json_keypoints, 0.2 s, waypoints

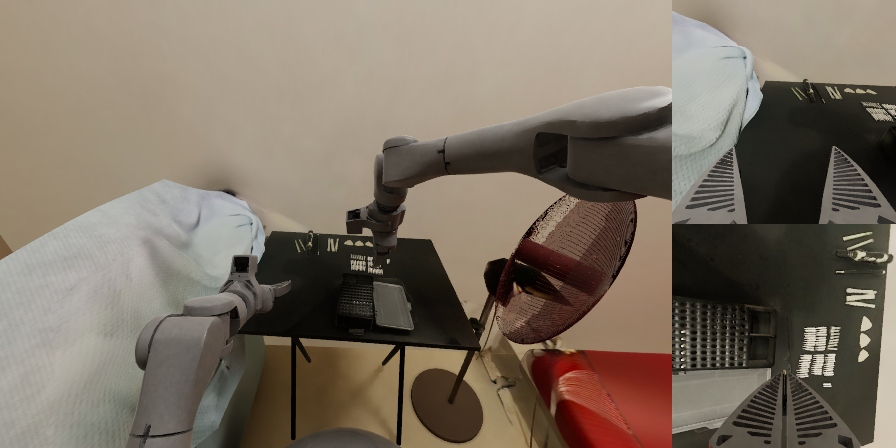R 525 -95 92, 30 0 -95, 95 -6 30, 1. L 441 216 83, 84 0 -54, 0 -100 0, 119. Base. Camera -116 26 598, 86 0 -50, 0 -100 0
{"right": {"points": [488.7, -94.5, 207.0, 514.6, -94.2, 89.3, 534.8, -95.4, 95.7]}, "left": {"points": [340.3, 216.3, 147.8, 441.2, 146.9, 83.0, 441.4, 285.5, 83.1]}, "base": [0.0, 0.0, 0.000]}

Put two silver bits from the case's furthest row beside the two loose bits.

{"right": {"points": [494.2, -99.0, 204.3, 523.3, -99.5, 87.5, 542.2, -100.6, 93.9]}, "left": {"points": [340.2, 216.5, 147.7, 441.2, 146.9, 83.1, 441.5, 285.5, 83.0]}, "base": [-0.1, 0.0, 0.000]}
